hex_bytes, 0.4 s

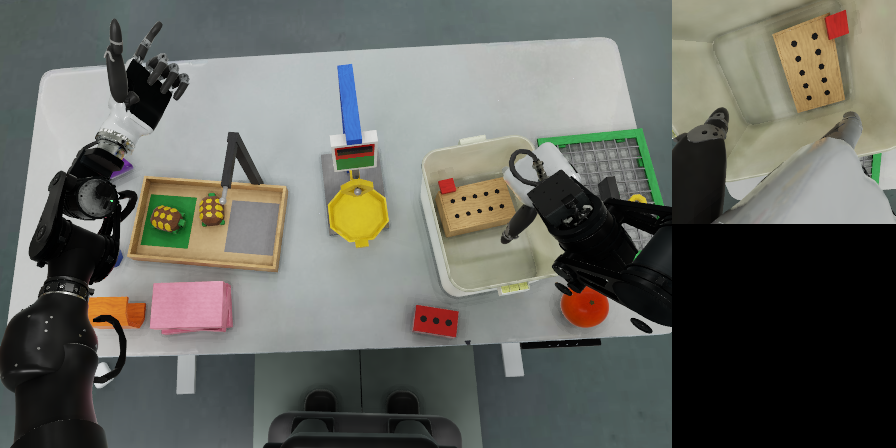R 252 777 258, 12 99 -4, 11 3 99, 91, tips 58 64 226, 67 179 212, 11 109 168, -6 123 161, -22 138 155. L -290 634 482, 52 -60 61, 15 77 63, 94, tips -70 60 227, -75 178 213, -16 105 170, 1 120 164, 17 134 159. Camera 869, -5 96 29, 100 5 0

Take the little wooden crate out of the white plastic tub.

8B587A8A6800800800027800800800800800800800800800800800800800800800800800800800800800000800800800800800800800800800800800800800800800
